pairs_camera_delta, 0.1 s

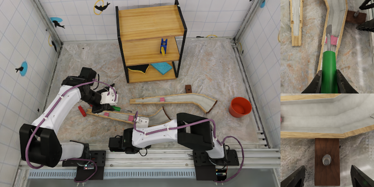R 12 201 937, 20 -2 98, 97 14 -20, 60. L -129 65 894, 59 40 70, -2 88 -48, 18. Camera 951, -4 -49 -87

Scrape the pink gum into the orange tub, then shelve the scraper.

R: position x=-1 y=-2 z=+3 rotation rx=+0.0 ry=-0.1 rz=+0.2 grip=+1 | L: grip=-13
